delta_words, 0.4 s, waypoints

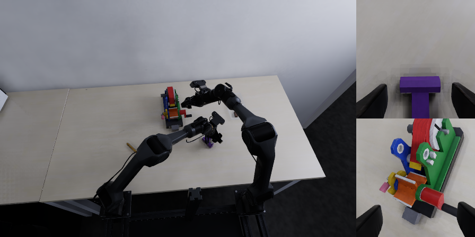R 50 824 618, -61 74 28, 75 42 51, 78. L 184 969 526, 37 88 30, 62 0 -79, 69. Camera 1005, -1 84 54, 100 1 0

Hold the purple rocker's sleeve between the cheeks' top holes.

R close 1 L right 6 down 18 away 4 tipnear 1 tipleft 1 open 1
